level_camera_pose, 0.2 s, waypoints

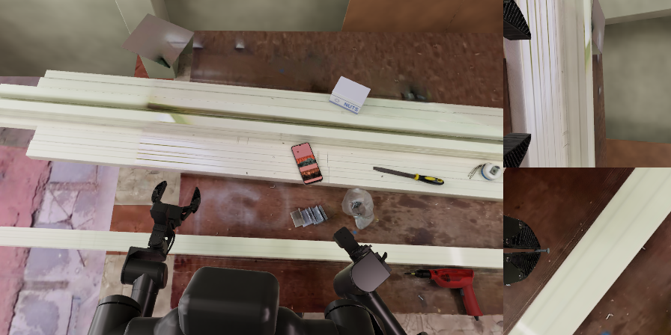R 336 1244 114, 0 100 -1, 82 1 58, 2. L -239 1168 408, 20 26 94, 98 -1 -20, 105. Camera 1298, 0 93 37, 100 0 0
R584811278500600499582501558002 L440792352520526594598499480105

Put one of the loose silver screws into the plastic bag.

R586800289500600500576500565000
